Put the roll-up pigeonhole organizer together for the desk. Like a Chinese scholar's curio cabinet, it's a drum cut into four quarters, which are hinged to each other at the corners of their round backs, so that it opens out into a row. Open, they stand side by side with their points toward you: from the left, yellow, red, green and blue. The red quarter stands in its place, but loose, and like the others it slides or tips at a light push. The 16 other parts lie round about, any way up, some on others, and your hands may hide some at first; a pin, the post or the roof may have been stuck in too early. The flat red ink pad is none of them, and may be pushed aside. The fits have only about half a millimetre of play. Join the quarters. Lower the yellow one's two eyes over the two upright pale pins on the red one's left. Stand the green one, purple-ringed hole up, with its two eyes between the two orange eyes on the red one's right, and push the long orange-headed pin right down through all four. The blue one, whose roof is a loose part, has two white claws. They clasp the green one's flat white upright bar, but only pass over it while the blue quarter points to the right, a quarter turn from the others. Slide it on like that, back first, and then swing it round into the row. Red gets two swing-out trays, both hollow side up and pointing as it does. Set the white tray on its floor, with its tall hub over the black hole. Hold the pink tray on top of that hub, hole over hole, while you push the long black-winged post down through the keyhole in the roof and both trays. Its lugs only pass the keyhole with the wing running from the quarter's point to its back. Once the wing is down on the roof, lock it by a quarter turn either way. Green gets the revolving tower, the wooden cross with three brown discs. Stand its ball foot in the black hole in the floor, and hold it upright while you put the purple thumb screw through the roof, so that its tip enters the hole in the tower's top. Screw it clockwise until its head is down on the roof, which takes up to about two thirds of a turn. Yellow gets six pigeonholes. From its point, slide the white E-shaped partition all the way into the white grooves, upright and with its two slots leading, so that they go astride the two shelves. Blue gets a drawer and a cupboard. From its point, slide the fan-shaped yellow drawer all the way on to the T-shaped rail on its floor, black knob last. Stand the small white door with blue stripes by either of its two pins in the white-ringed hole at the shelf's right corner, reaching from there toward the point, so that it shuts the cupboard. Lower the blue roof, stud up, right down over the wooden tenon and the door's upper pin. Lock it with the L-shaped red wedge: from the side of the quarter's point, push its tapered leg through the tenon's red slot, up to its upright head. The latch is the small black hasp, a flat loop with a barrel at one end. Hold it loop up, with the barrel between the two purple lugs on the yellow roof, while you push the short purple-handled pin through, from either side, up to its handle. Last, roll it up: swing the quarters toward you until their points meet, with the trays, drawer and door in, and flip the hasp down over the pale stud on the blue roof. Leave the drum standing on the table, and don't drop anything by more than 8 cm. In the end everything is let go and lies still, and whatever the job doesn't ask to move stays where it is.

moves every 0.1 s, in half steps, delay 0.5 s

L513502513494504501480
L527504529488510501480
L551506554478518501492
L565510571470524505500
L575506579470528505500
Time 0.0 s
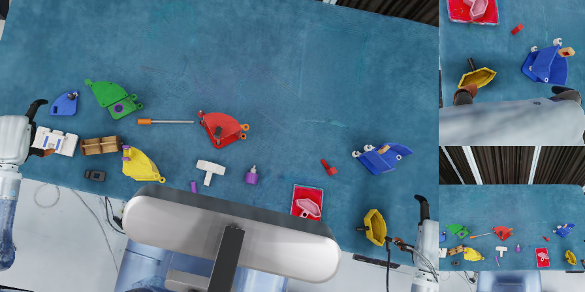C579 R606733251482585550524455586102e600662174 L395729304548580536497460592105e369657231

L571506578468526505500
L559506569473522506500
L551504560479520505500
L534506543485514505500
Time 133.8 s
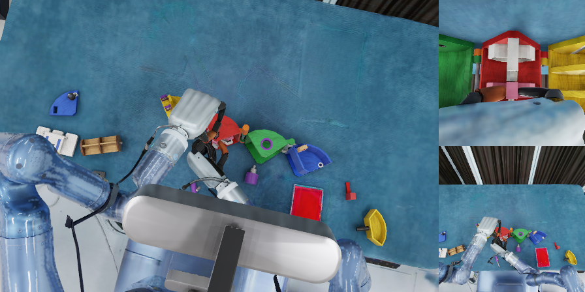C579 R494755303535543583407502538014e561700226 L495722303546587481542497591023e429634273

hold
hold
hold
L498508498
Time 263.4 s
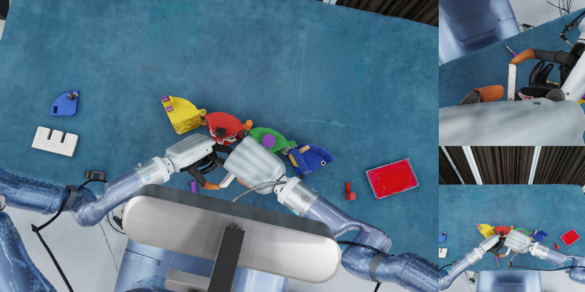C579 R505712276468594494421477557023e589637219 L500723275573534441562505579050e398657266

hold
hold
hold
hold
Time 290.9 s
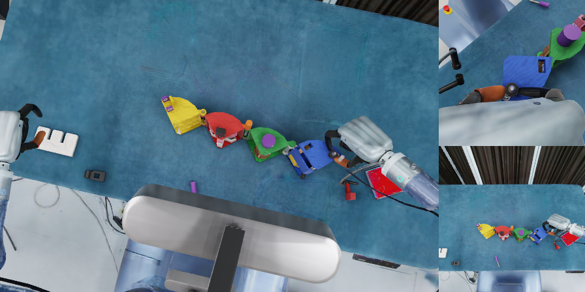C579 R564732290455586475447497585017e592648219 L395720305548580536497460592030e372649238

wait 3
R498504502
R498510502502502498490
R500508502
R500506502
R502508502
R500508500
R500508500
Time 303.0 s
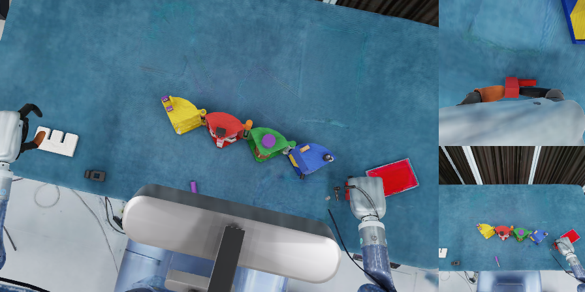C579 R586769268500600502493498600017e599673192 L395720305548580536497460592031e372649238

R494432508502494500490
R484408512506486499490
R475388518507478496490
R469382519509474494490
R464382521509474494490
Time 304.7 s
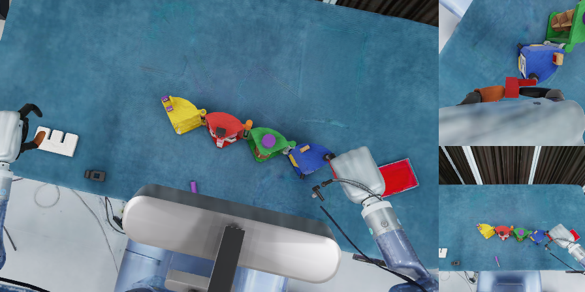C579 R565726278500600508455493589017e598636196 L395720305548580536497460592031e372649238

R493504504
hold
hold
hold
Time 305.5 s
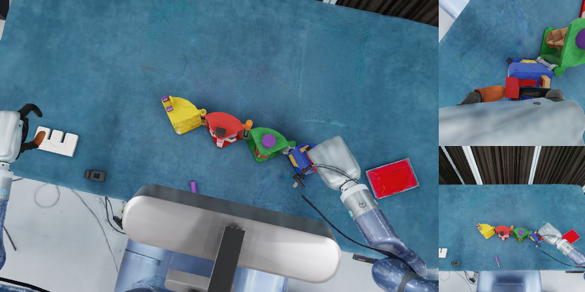C579 R556734283498600502449497586017e598643204 L395720305548580536497460592031e372649238

R494502508
R494500510
R492500512
R492502510
R494500508
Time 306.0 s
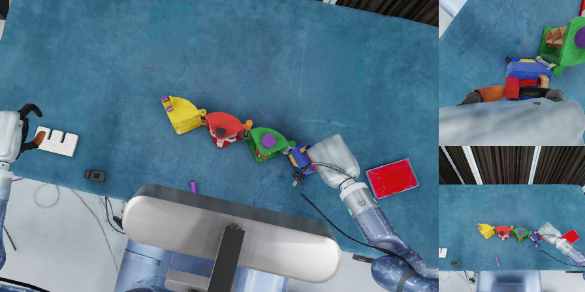C579 R556735284498600502449497586017e598644205 L395720305548580536497460592031e372649238

hold
hold
hold
R497500505500502500490
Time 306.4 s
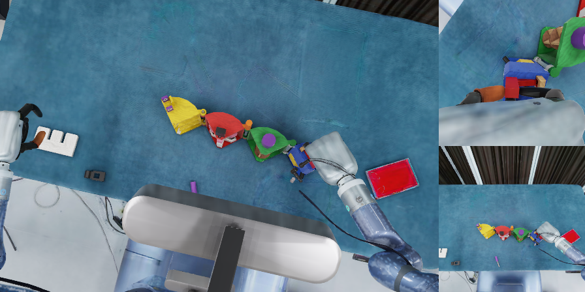C579 R555735286498600502449497586017e597645207 L395720305548580536497460592031e372649238

R494500510500504500490
R492500510
R494500510500504502490
R494500512500506500490
R492500510
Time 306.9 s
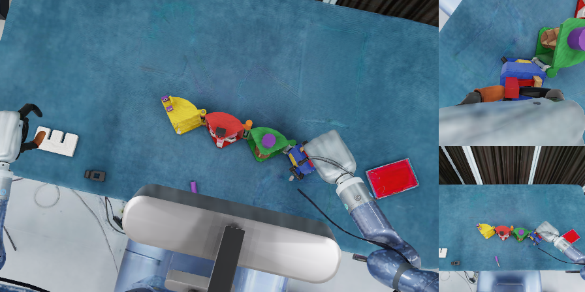C579 R554735287498600502449497586017e597645208 L395720305548580536497460592031e372649238

R492500510
R494500510
R494500510
R494500510
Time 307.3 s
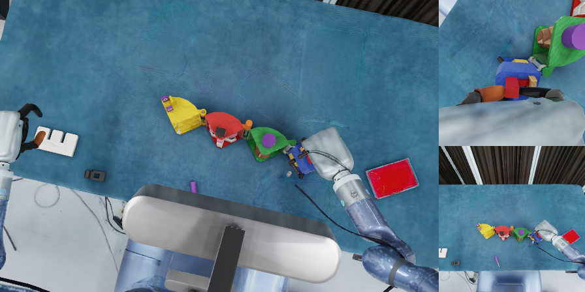C579 R553735289498600502451497587017e596645210 L395720305548580536497460592031e372649238

R494500510
R494500508
R497502505
hold
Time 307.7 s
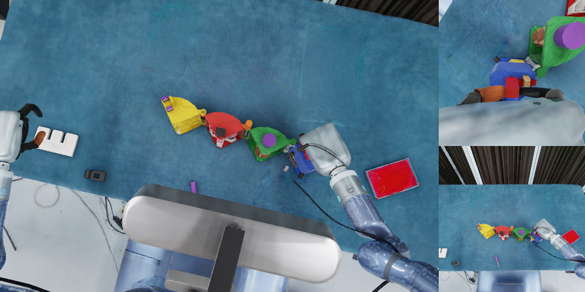C579 R552735291498600502452497588017e595645213 L395720305548580536497460592032e372649238

hold
hold
hold
R498500498500500500525
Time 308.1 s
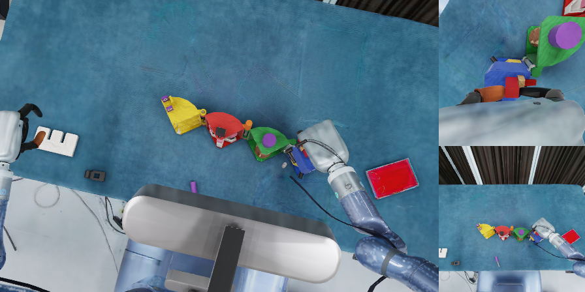C579 R551735293498600502453497588017e594645214 L395720305548580536497460592032e372649238

R498500498500500502525
R500500500500500502516
R502500502500500500505
hold
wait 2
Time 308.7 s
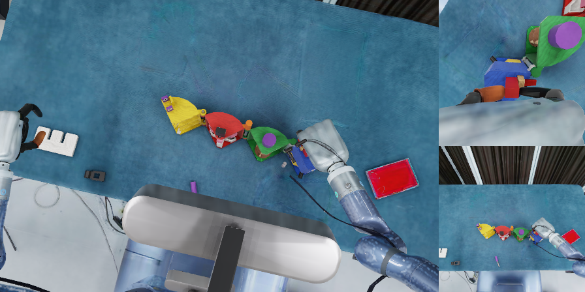C579 R551735293497600502452497588029e594645215 L395720305548580536497460592032e372649238

hold
hold
hold
hold
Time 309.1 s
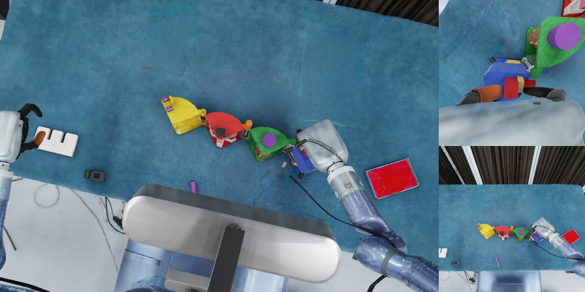C579 R551735293498600502452497588030e594645214 L395720305548580536497460592032e372649238

R502486500 L494518501495502505540
R502474498 L488534501492504510540
R506468499 L476564501485508516533
R507468496502502500500 L470586503480510519517
R514470491504506501500 L464604502475514524510
R521474485505508503500 L462610503473514527505
R539480475508514506500 L464606502473514527500
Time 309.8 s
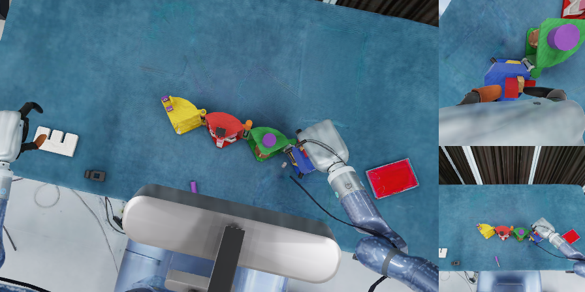C579 R551734292497600502452497588030e594644214 L395722305546582535499461592056e372650238

R552482466510516508500 L468598503477512524500
R574490446515524511500 L474580504480512521500
R590494435520530514500 L480570501483510516500
R600500426520534516500 L486550501488508511500
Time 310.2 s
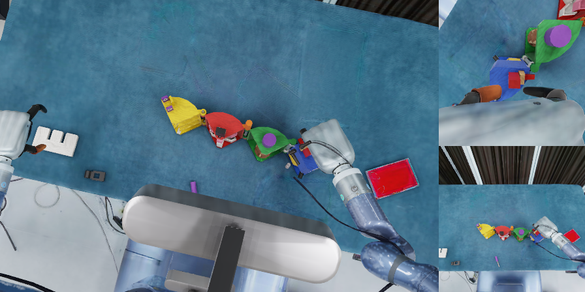C579 R553727290496600504455495589030e595640209 L387742305533593516513479597077e374654242

R600502424520534516500 L490540500492506508500
R600504424520536516500 L496520501495502505500
R599504422520536516500 L500510498
R590502426520532516500
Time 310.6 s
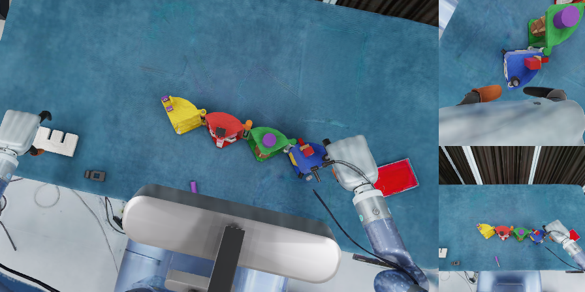C579 R567724281489598515471482594030e599641195 L381758306520598500522495597077e377660246

R585502432520530514500
R569502443515526511500
R559502452512522509500
R542500466510514506500
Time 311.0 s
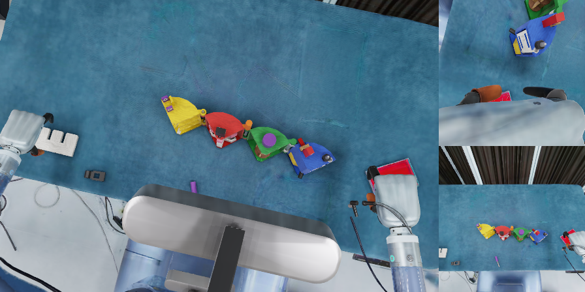C579 R584724268483594531495468595030e601647180 L379763306516599496524500597077e378663247

R533502474505510505500
R516502488503506503500
R505502495
hold
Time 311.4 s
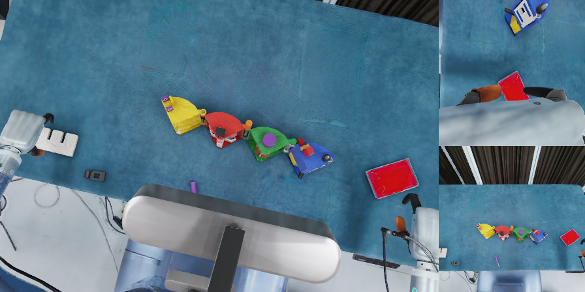C579 R600724256482587546517457589030e599653169 L379763306516599496524500597077e378663247

hold
hold
hold
hold
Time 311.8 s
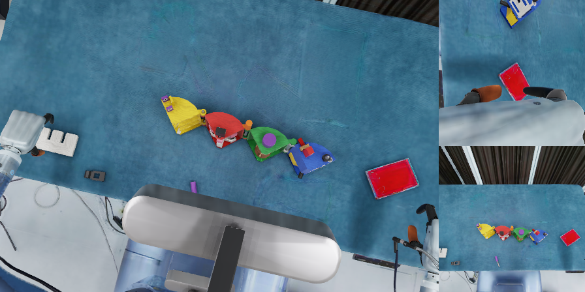C579 R606724251482585550524455586030e599655166 L379763306516599496524500597077e378663247

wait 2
L502504500
L502510500
L502512500
L500512500
L500514498
L500512498
L502512498
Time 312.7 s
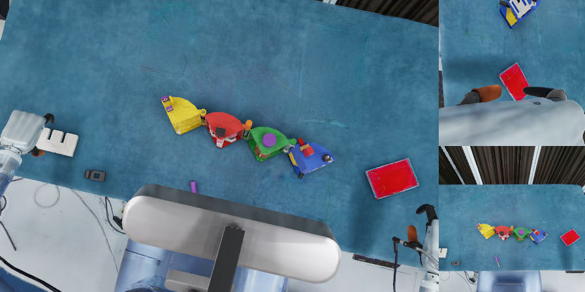C579 R606724251482585550524455586030e598655166 L380764306516599496524500597077e378664247

L502512500
L502512500
L500512500
L500512500
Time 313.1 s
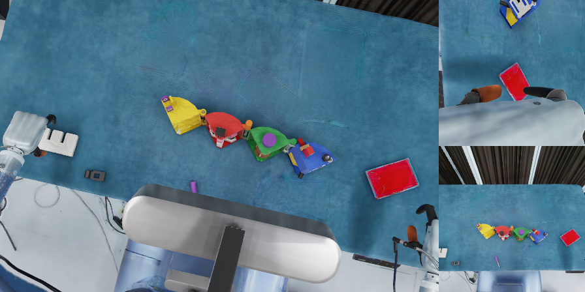C579 R606724251482585550524455586030e598655166 L380766306516599496524500597077e379666247

L502512500500500498500
L502512500
L500512500
L502512498
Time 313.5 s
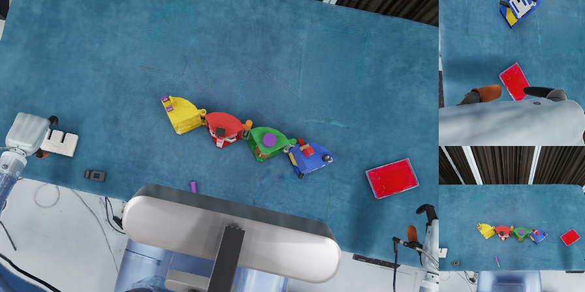C579 R606724251482585550524455586030e598655166 L380769306516599496524500597077e379669247

L502512498
L502514498
L502510498
L502504498
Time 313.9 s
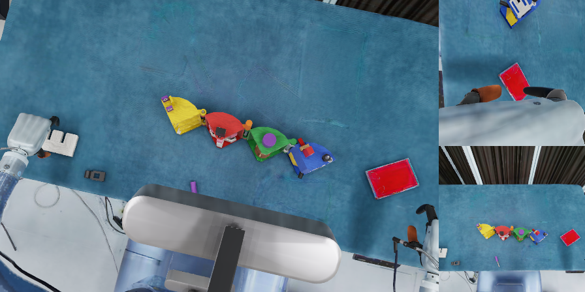C579 R606724251482585550524455586030e598655166 L380771306517598496524500597077e380671246

hold
hold
hold
L498500500502500500460
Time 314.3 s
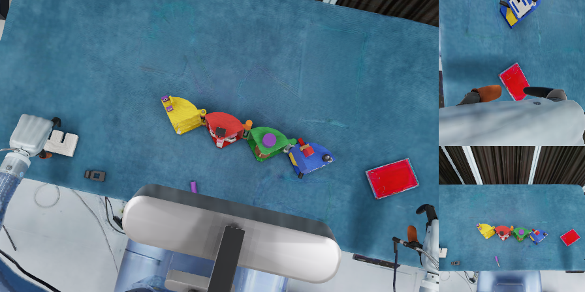C579 R606724251482585550524455586030e598655166 L380773306517598496524500597077e380673246

L500500500502500500460
L500500502500500500460
L502500502500500500460
L500500500500500500460
L500500500500500500460
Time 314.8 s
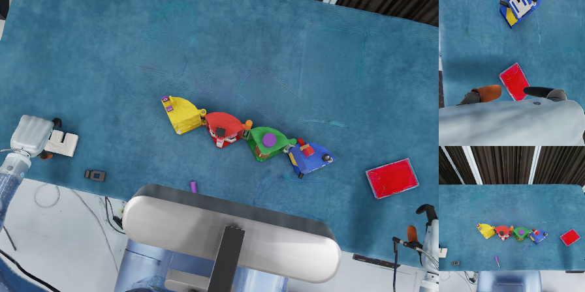C579 R606724251482585550524455586030e598655166 L380774305517598496524500597071e380674246

hold
hold
hold
hold
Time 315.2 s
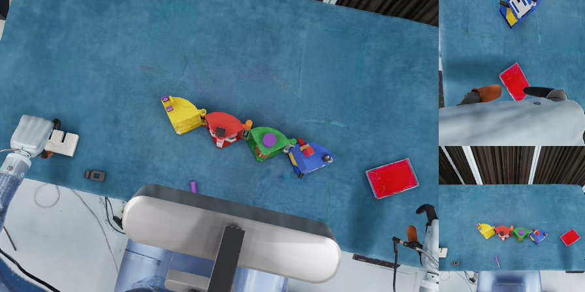C579 R606724251482585550524455586030e598655166 L380774306517598496524500597061e380674245

hold
L500502500
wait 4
R485492507499494496490 L500492498
R469482517498488492490 L500482498
R444466533497480486495 L504470501500500498490
R426454543496474482500 L510460506
R411444553496468480500 L531448503498500490490
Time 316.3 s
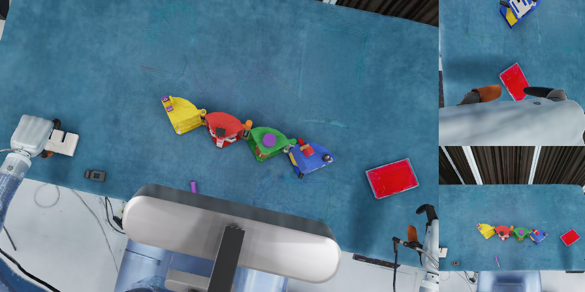C579 R606724251482585550524455586030e599654166 L380774306517598496524500597061e380674246

R408442556495464477500 L549438501494498483490
R404440557495464477500 L576428499492498475490
R404440557495464477500 L596424497489498470490
R404440557495464477500 L608422496489498468490
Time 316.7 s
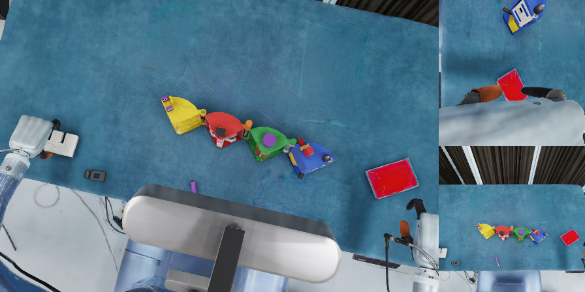C579 R598720255484587547513455588027e599650169 L381771305518598495524501597061e379670246

R406442556494464475500 L606422497489498468490
R404442555494464475500 L608424496488496466490
R402444555496464474500 L608426496488498466490
R396450550500464471500 L609428494488498466490
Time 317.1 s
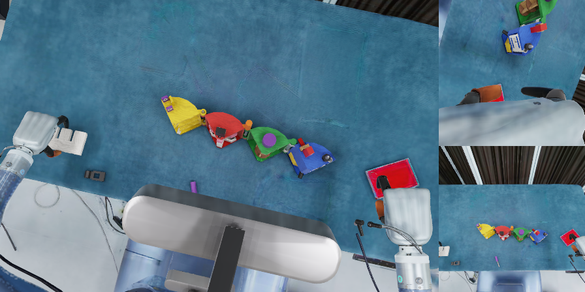C579 R579709266487591540484459590027e598638176 L394759304532594490523503597061e379657249

R394454547504464470500 L609432494487498468490
R390464539511462469500 L615436492486498466490
R391472533517460467500 L617440492488498464490
R388490521522462468500 L619446492487498462490
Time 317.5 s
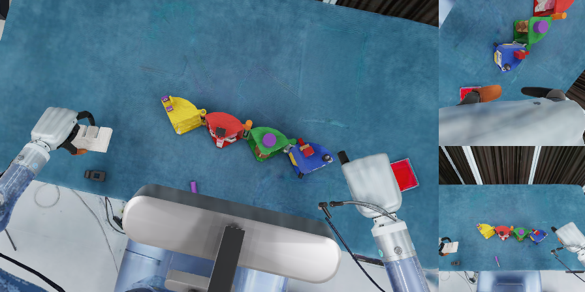C579 R559697277494594533456467584027e594625186 L416745302554582483522506597061e381644252

R392498514525462468500 L621452491485498462490
R400512502525466474500 L626458488485498462490
R412516499529468475500 L628462487485498462490
R427520494526474480500 L630464487485498460490
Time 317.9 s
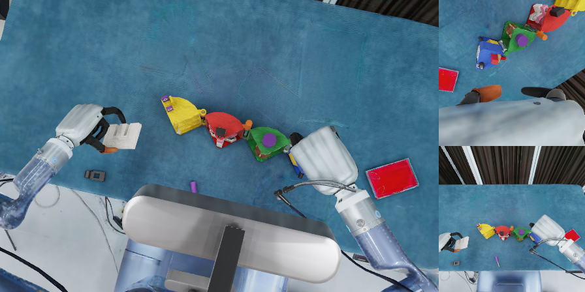C579 R539689286507592539430477567027e590621196 L439732301573565476522510597061e385638254

R439516493523478483500 L632468486484498458490
R456512496516484488500 L626472486483498461490
R467508497512488491500 L618474488485498462490
R484504500507494496500 L599478492489498470490
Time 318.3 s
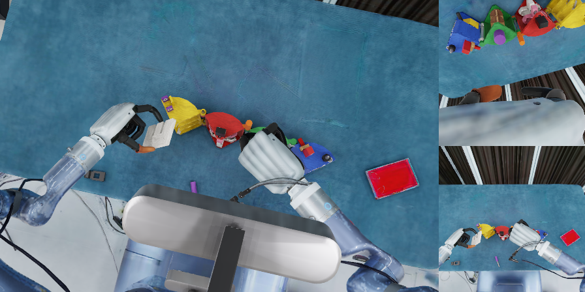C579 R519690289515579559411485543027e590627209 L463723299587541473523514596061e389640259

R494500499 L584482491490498474490
L562486494492498481490
L546490496495498487490
L523494501498498492490
